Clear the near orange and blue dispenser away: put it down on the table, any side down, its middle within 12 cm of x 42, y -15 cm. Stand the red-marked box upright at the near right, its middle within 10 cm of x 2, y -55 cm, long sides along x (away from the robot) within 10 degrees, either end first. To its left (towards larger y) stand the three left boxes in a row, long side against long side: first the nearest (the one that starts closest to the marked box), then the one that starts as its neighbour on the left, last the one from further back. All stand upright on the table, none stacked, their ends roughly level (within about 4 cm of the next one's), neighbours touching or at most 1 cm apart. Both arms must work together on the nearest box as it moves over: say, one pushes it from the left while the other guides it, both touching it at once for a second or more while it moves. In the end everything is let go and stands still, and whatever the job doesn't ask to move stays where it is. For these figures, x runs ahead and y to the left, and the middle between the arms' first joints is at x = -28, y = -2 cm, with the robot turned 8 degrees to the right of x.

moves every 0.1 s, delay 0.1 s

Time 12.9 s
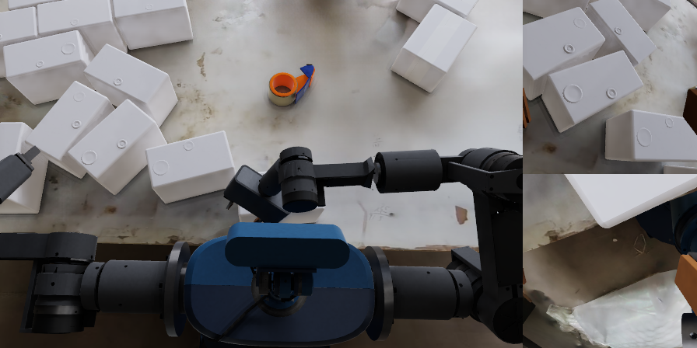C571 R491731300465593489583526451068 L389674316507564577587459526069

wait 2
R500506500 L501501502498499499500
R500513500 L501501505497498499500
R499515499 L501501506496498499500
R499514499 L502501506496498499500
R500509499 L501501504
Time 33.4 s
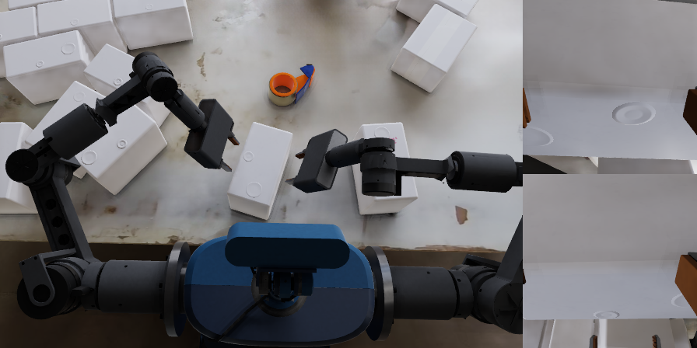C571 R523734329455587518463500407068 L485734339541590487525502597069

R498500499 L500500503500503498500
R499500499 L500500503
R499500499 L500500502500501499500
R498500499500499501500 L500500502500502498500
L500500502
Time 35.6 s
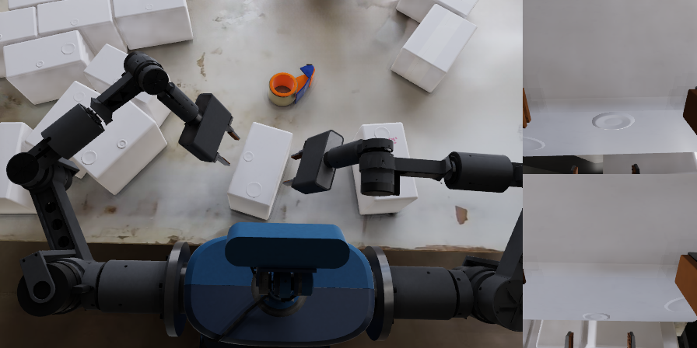C571 R522736330452586516468500405068 L485736343548587484533499595069

R500511500 L500514500
R500511500 L500514500
R500511499 L500514500
R500507499 L500509500
R498508500 L501505500
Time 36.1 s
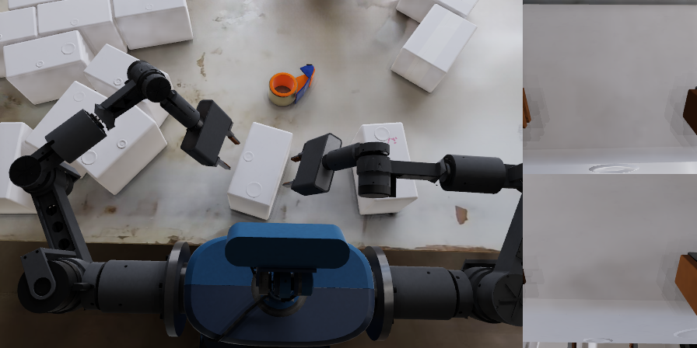C571 R522741330452586516468500405068 L485743343548587485532499595069

R496511502 L501505499
R497510501 L501504499
R500505500500498500500 L506502498500498500500
R502501501500497500500 L511501496500496500500
R503500502500497500500 L513500494500497500500
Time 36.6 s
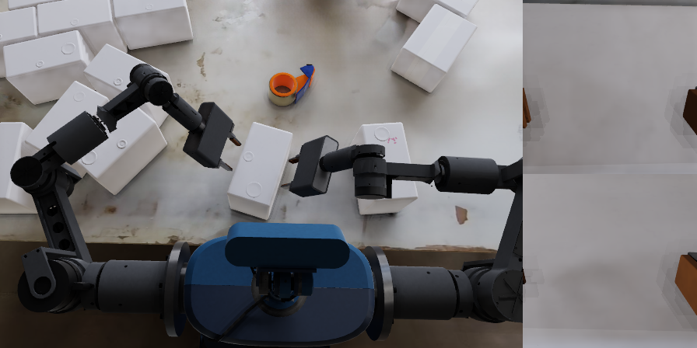C571 R521745330452586515470500405068 L486745343548587486530499595069

R503500502500496500500 L513500494500497500500
R503500502500496500500 L514500494500496499500
R503500501499497500500 L513500494500497499500
R502499501 L508500497
R506499501500497500500 L509500497500496500500
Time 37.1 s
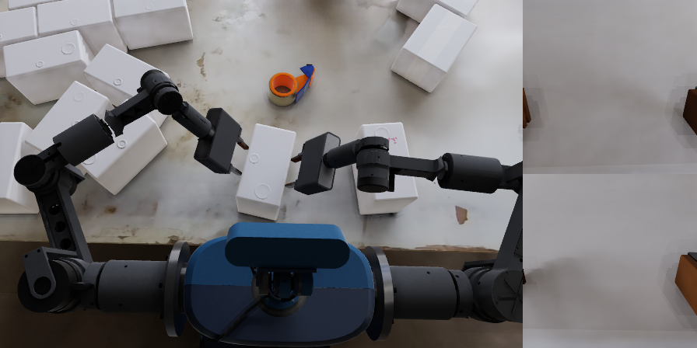C571 R523746331452587512476500403068 L492745340549587489524499597069

R511499501500494500500 L513499495500494499500
R513499502500493500500 L515499494500494499500
R513499502500494500500 L515500494500494499500
R511500502500495500500 L513500494500494499500
R511499502500495500500 L513499495500494499500
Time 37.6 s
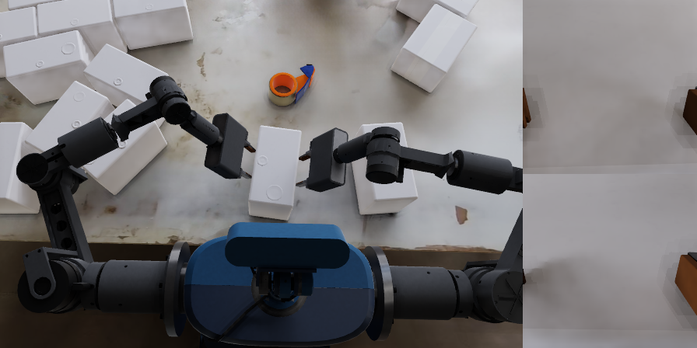C571 R530745332452587507486500401068 L498745337550586494514499599069

R512499503500494500500 L515499496500494499500
R513499503500494500500 L516500496500494499500
R513500503500494500500 L516500496500494498500
R511500503500494500500 L514499496500494498500
R511499503500496500500 L514499497500495499500
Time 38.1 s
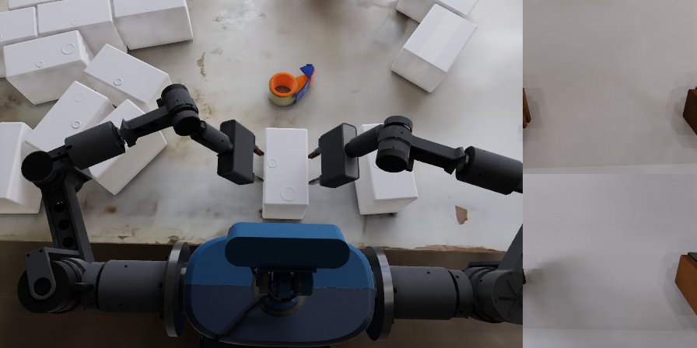C571 R537745333452588502497500400068 L504745335552585500503499600069

R511499503500497501500 L515500498500497499500
R512499503500497501500 L516500499500497499500
R513499503499497500500 L516499499500496499500
R511500502499497500500 L515499499500497499500
R511500501 L515500499
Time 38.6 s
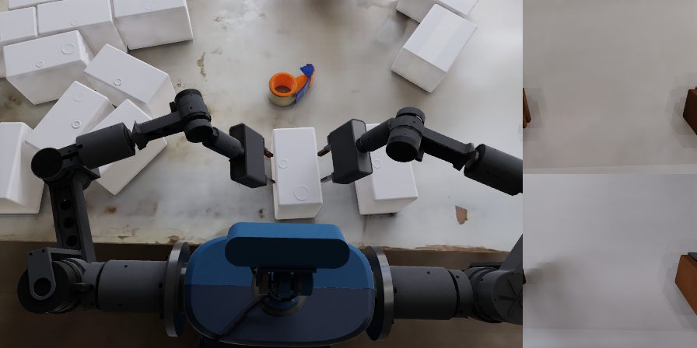C571 R544745334452588498505501400068 L511745334553585503495499600069

R512499501 L515499500
R513499501 L516499501500500498500
R513499501500501500500 L516500501
R511499501 L515500500
R511498501 L512499499
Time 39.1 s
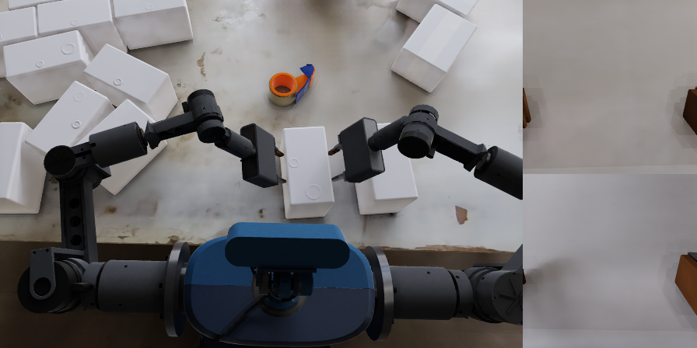C571 R551745335453588498505501400068 L518745335554584504495499600069

R512496501 L510499500
R512494501 L510500500
R512494502 L510500500
R513495502 L509499500500500499500
R512496502 L508499500
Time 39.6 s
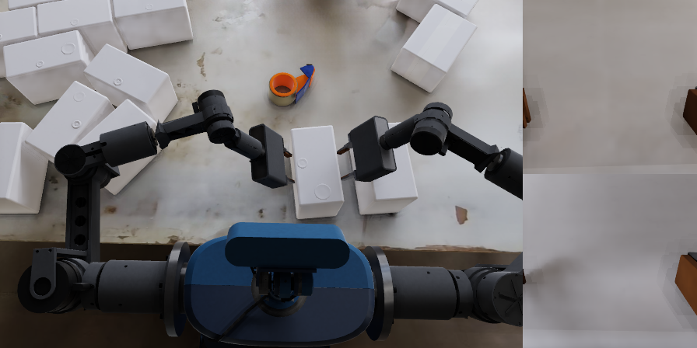C571 R557743335452588498505500400068 L524745334555584503495499600069

R511493502 L509500501
R510491502 L510500501
R510490502 L511500500500500499500
R510490501 L511500500
R510490501 L510500501
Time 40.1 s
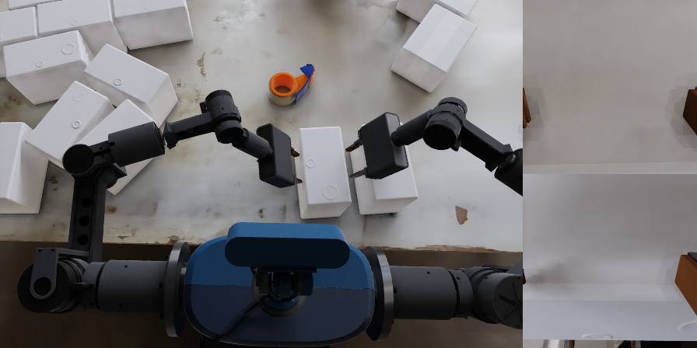C571 R562739335452588498505500400068 L529745334556583503495500600069

R510491502 L510500501
R511491502 L512500500500500499500
R511491501 L513500500500499499500
R511490501 L514500500
R510490502 L514500500500499499500
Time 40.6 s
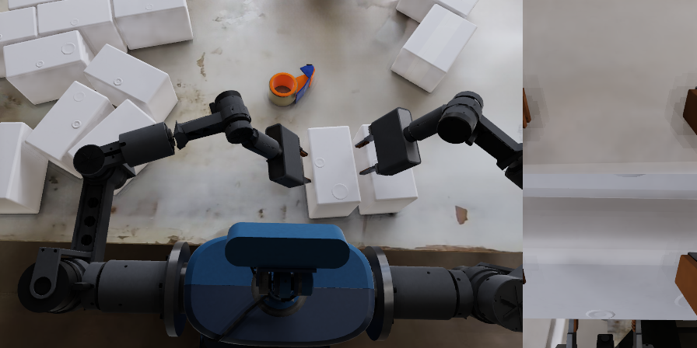C571 R568734336452588498505500400068 L535745334557582504494500600069

R510490502 L514500499500498499500
R509492501 L511500500
R509493501 L511500500
R509492501 L513500501501499499500
R510491502 L515500501
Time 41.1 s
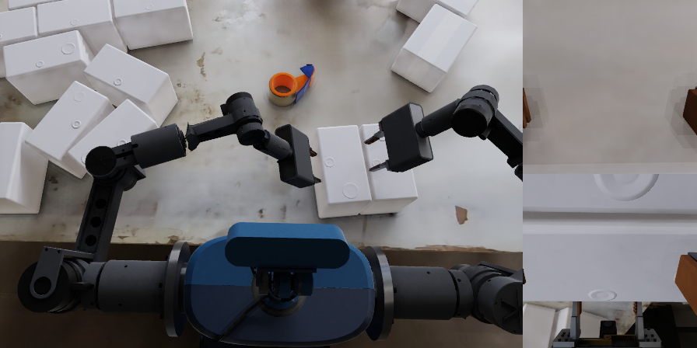C571 R573730336452588498505500400068 L541745334557582505492500600069

R510491502 L515500501
R509492501 L515500501500499499500
R509492501 L514500500
R509492501 L505495499
R508492501 L496490499
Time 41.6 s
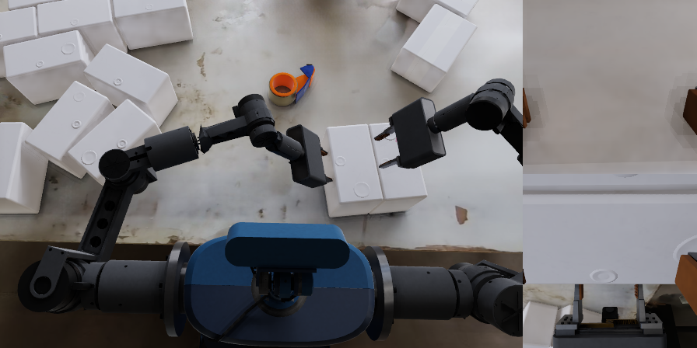C571 R578726337452588498505500400068 L548745335558581506490499600069

R507493501 L493488500
R507493501 L493487500
R507492501 L493487499
R507492501 L492488499
R508492501 L492488500
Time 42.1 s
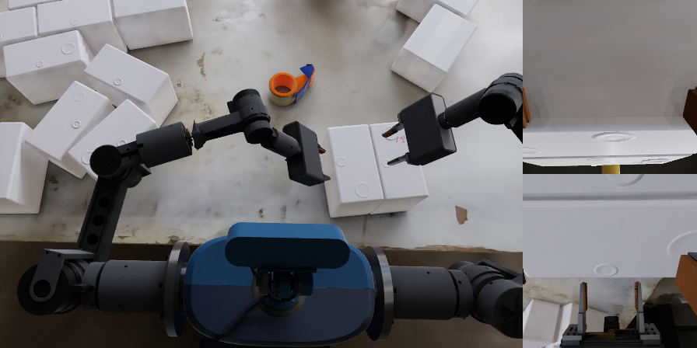C571 R582722337452588498505500400068 L545739334559581506491499600069

R508493501 L493488500
R504496501 L496493500
L499498500
hold
hold
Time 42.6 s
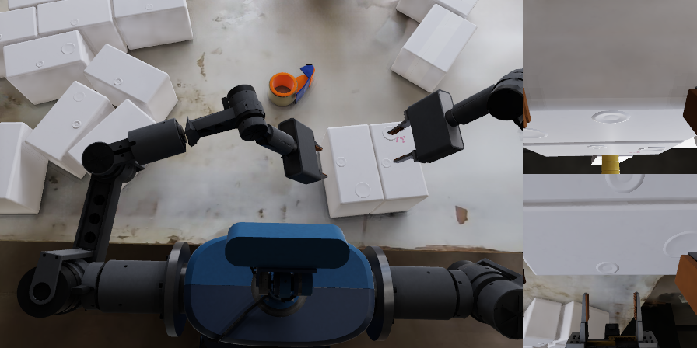C571 R584719338452588498505500400068 L543735334559581506490499600069

L499500502
L494500507501501501500
L488501514503502503500
L482501522505502504500
L476501528507503505500
L469501533507503506500
L463501537508504507500
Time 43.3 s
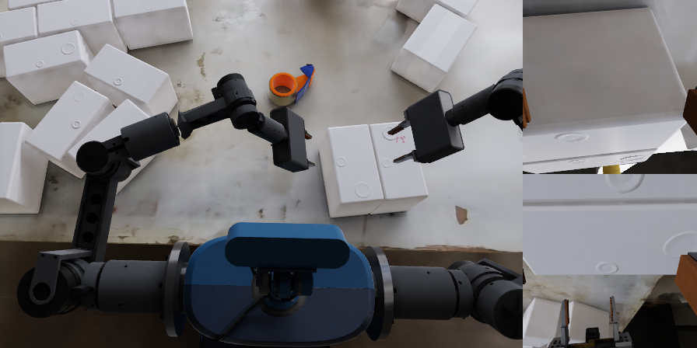C571 R584719338452588498505500400068 L534736344554584510496490599069

L457500540508505509500
L451500541508505510500
L445500540507505510500
L439499539506506511500
L435498537506507512500
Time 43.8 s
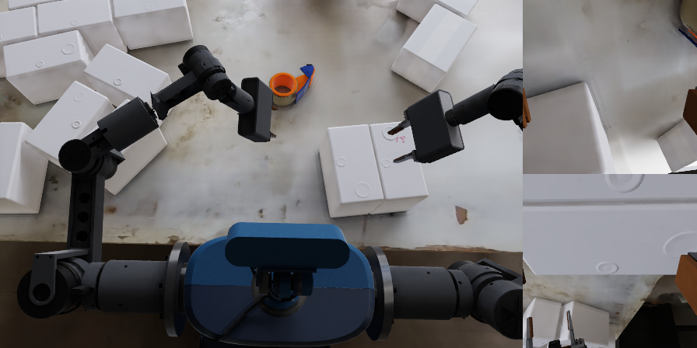C571 R584719338452588498505500400068 L510736366540590519510476596069

L432498534505507512500
L428498530503507512500
L426497525501508512500
L425497520500508512500
L426496514499508511500
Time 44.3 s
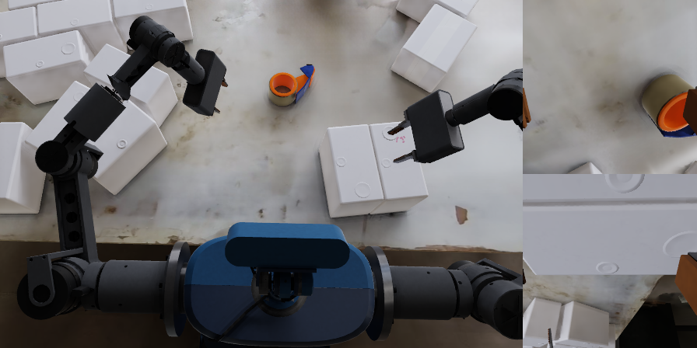C571 R584719338452588498505500400068 L473735383522595520531473591069

L427496508497508510500
L429496503496508508500
L432496499496508507500
L436497495495508506500
L440497491494508505500
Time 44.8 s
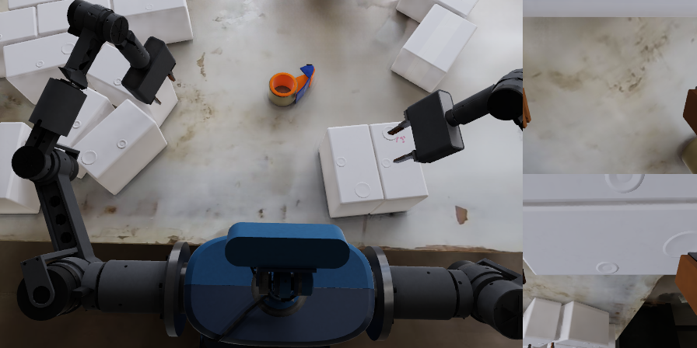C571 R584719338452588498505500400068 L436733387509599513550485585069

L446497489494507504500
L452496487495506502500
L458497486495506501500
L464498487495505501500
L471498488496504501500
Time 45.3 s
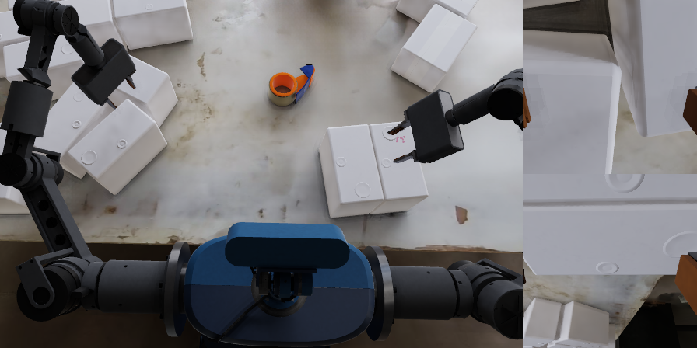C571 R584719338452588498505500400068 L410732382504600502562496578069

L477498490497503500500
L484498493497502500500
L491499496
L497500498
hold
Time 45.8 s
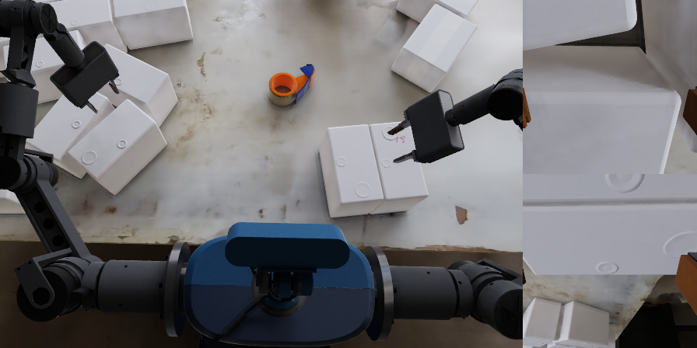C571 R584719338452588498505500400068 L400731378503600497565500576069

hold
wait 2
R501499500 L500506500
R502498499 L500512500
R503497499 L499514500
R503497499 L500514500
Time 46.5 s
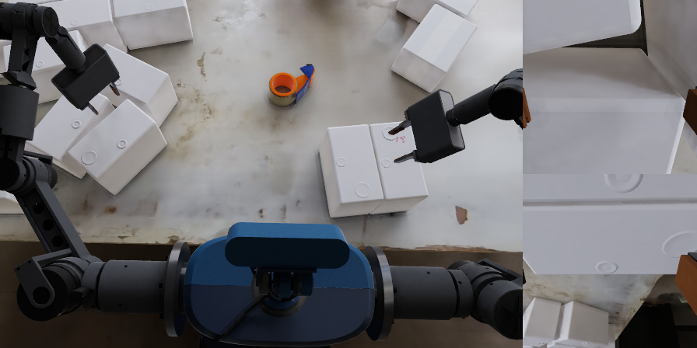C571 R584719338452588498505500400068 L400734378503600497566500575069

R502499500 L500508500
R501499500 L500508500
R502498499 L500512500
R503498499 L500515500
R502498499 L499514500
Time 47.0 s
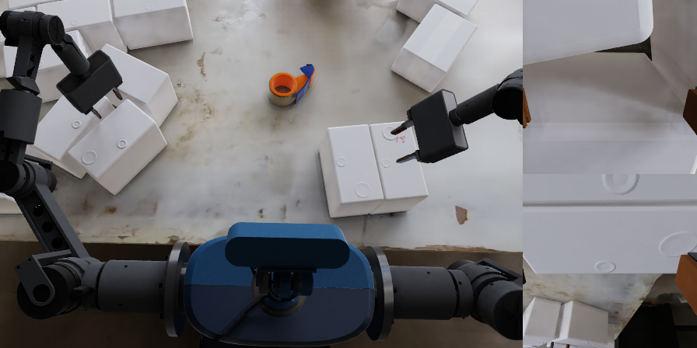C571 R585718337452588498505500400068 L400739378503600497566500575069

L499508500
R502498500 L505502496
R503498500 L510501492
R502498499 L511500491
R502497499 L510500491
